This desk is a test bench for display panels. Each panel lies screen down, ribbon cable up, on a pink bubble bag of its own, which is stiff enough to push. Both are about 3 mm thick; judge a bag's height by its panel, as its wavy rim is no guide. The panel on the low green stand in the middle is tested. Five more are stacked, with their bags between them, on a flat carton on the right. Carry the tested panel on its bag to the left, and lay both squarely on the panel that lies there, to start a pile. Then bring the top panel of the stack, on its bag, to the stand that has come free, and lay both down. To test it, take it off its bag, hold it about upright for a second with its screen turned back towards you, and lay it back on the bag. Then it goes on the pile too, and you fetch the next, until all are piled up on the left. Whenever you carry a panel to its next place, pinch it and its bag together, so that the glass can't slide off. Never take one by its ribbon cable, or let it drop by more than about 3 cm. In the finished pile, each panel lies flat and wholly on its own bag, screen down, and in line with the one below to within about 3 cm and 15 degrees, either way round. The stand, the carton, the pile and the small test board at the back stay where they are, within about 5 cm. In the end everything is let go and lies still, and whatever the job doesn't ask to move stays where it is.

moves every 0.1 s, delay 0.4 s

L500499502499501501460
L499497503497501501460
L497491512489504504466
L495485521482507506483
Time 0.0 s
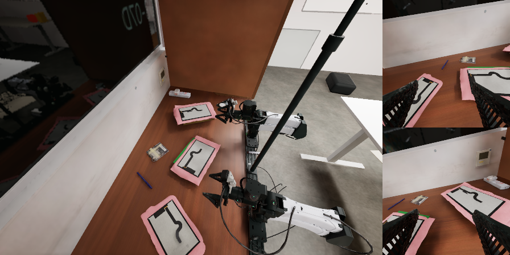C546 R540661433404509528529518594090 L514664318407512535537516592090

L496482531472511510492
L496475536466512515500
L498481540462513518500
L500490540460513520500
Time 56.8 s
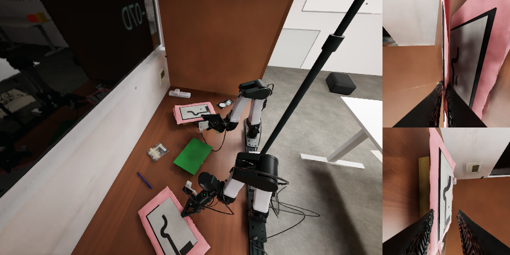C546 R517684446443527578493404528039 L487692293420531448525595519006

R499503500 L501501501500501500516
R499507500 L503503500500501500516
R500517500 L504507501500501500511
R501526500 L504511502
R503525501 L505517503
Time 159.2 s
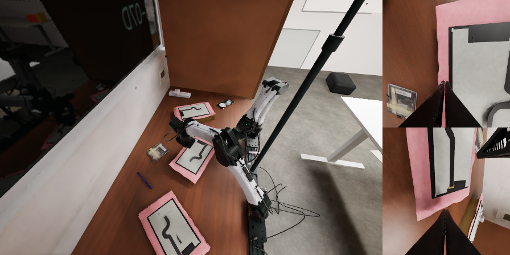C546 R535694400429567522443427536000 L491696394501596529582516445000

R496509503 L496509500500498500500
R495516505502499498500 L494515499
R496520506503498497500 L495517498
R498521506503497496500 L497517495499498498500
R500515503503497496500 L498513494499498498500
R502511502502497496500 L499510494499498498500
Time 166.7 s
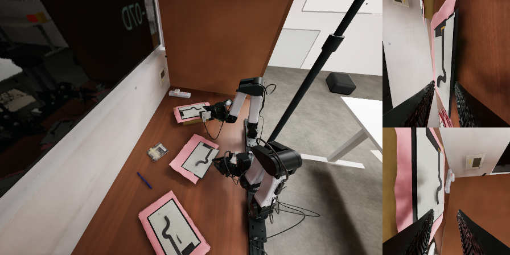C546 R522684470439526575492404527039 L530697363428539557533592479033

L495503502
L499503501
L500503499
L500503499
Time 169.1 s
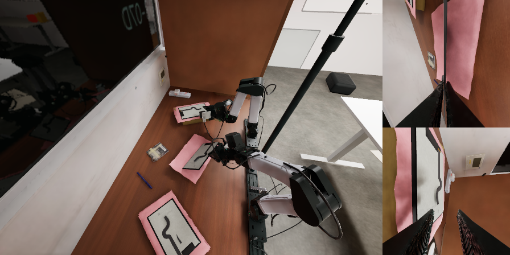C546 R522684470439526575492404527039 L522675364440568542554574459003

L484471522495499481497
L483476521494499480497
L482479521494500480497
L482483521494500481497
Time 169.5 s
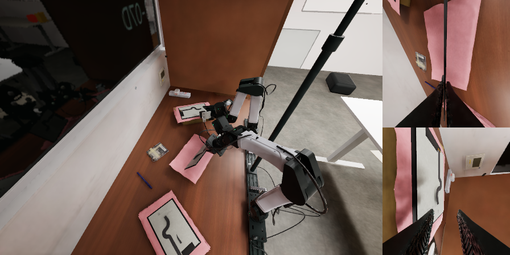C546 R522684470439526575492404527039 L518667367459587529571550450003

L483485521494501482497
L488489518497501487497
L492492515500502492497
L498492508502502496497
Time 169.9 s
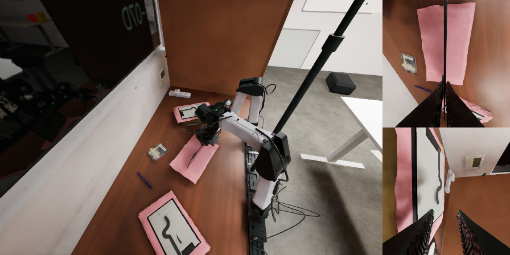C546 R522684470439526575492404527039 L513662371482597514582522447003

L501492505503502499497
L502493503
L502494501
L502494501
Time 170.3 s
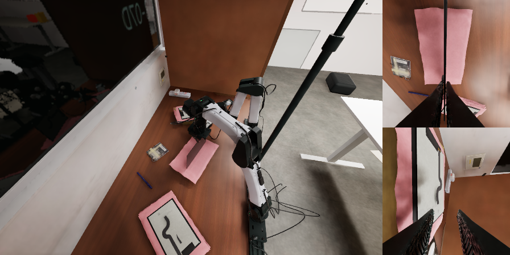C546 R522684470439526575492404527039 L508660375497600507584506447003

L502494501
L502495501
L502496500
L501497500
L501497500
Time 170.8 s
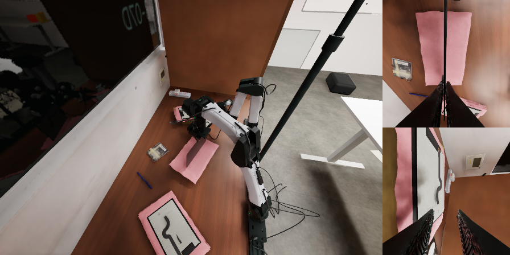C546 R522684470439526575492404527039 L508660376498600508584506446003

L501497500
L501498500
L501498500
L500498500
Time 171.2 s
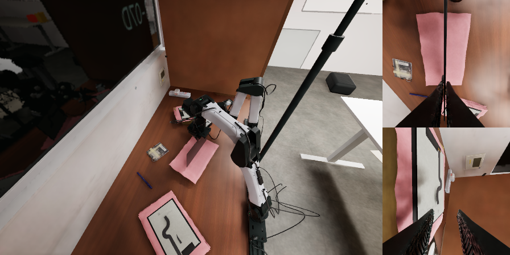C546 R522684470439526575492404527039 L508659376498600509584506446003

L500498500
L501498500
L501498500
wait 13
L501501499500499501497
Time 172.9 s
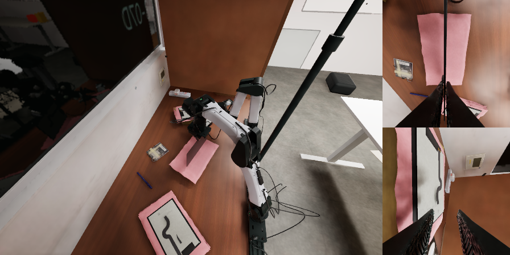C546 R522684470439526575492404527039 L508659376498600509584507446003

L501501499501499502497
L505503496504499508497
L506505495508499514497
L511506490509498518497
L515507488510498520497
L514511488509497521497
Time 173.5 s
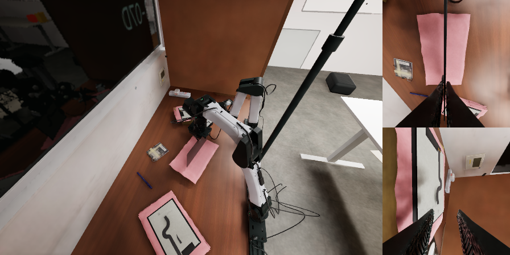C546 R522684470439526575492404527039 L508659376496599511584509446003

L512516488508496521497
L509521489508496521497
L507524488508495522497
L505525488508495522497
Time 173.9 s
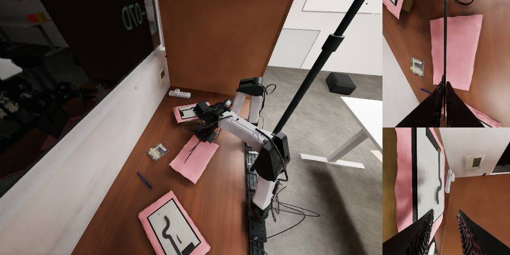C546 R522684470439526575492404527039 L511659375475593528579536450003

L504526489508494523497
L502528490508494523497
L501530490507493523497
L498532489505493522497
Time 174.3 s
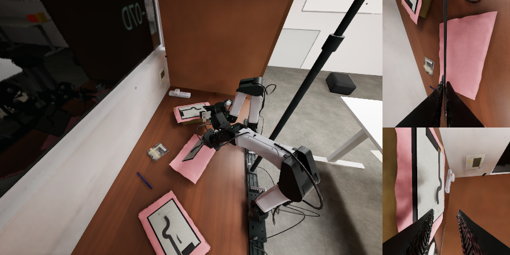C546 R522684470439526575492404527039 L515663374457581541569559457003

L497532489504493520497
L496532489500494515497
L497537489494495509497
L498532490493496504497
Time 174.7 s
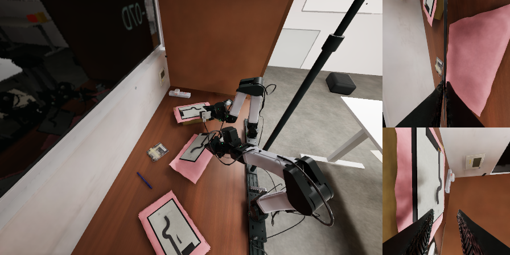C546 R522684470439526575492404527039 L518671374436555553549583474003

L498524493494497503497
L498517495496497502497
L499514496496497501497
L499513495496497501497
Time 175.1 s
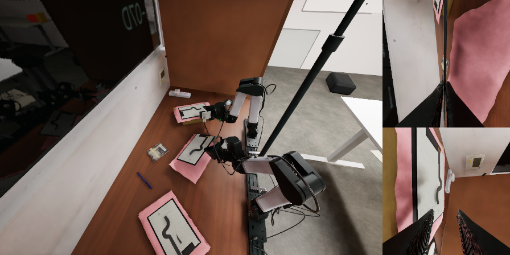C546 R522684470439526575492404527039 L517677373427541555537591482003

L499511496496498501497
L499512496497498501497
L499512496497498501497
L499512495496498501497
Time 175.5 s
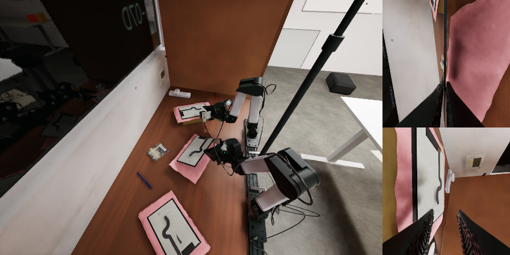C546 R522684470439526575492404527039 L517680372426541554536591480003

L500510495496498500497
L500507498498498501517
L500506499500499501517
L501511498499499500512
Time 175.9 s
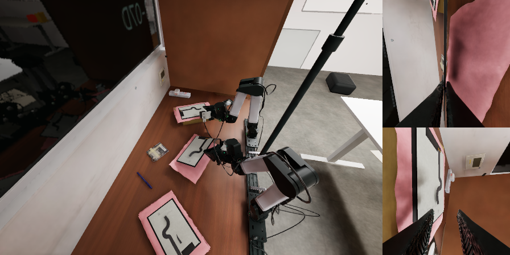C546 R522684470439526575492404527039 L517681372426541553536591480003

L503517496
L505524495
L507529494
L507532493498500498500
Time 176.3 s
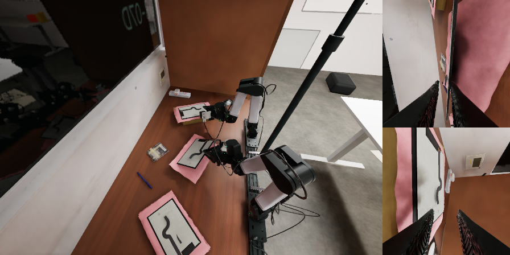C546 R522684470439526575492404527039 L517683372424539552534592480019

L507532493497500498500
L505523494498500497500
L505516495498500497500
L508507495
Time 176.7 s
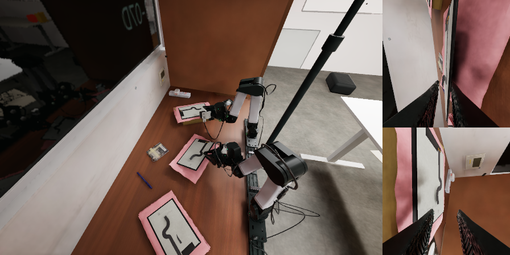C546 R522684470439526575492404527039 L518688371424539552533592480019

L512505493
L514502491500501499500
L514498491
L514494491503502501500
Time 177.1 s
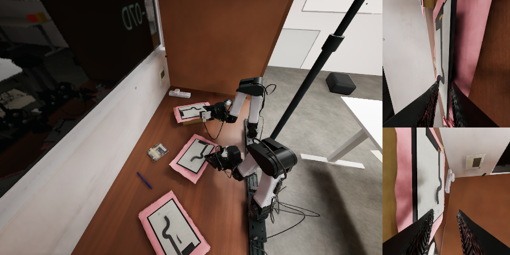C546 R522684470439526575492404527039 L519694370424540551534592478019

L514493490504504501500
L511496491503503500500
L508498494501503500500
L505498499
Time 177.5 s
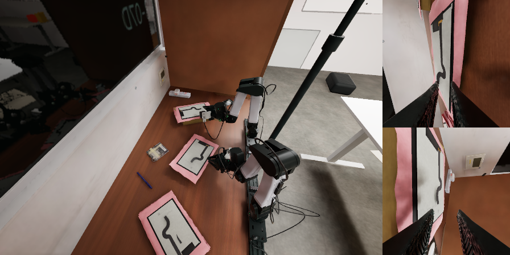C546 R522684470439526575492404527039 L524695368425541552533591477019

L503500499
L503500500
L503500499
L503501499
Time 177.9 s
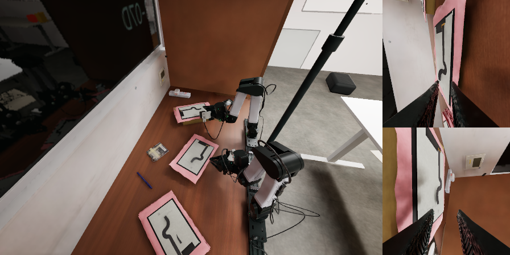C546 R522684470439526575492404527039 L526693365425538555531593479019

L503501500
L502501501
L502501501
hold
